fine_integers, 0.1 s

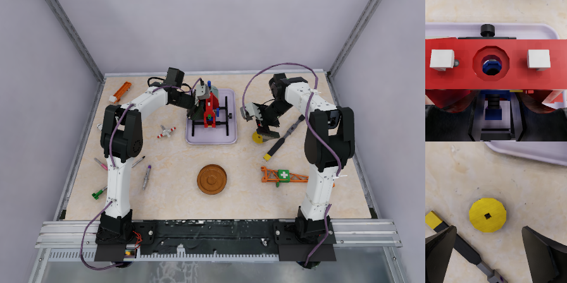R 380 -193 66, -7 49 -87, 99 16 1, 87. L 461 26 72, 0 -88 -48, -100 0 0, 32. Camera -114 -18 855, 49 2 -87, 0 -100 -2
38044,-19281,6581,-17581,-20630,-4732,8666,46094,2599,7159,15726,-15618,9271,3242

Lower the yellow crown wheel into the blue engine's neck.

37872,-19061,5059,-17569,-20616,-4709,8657,46124,2586,7155,15712,-15628,9297,3198
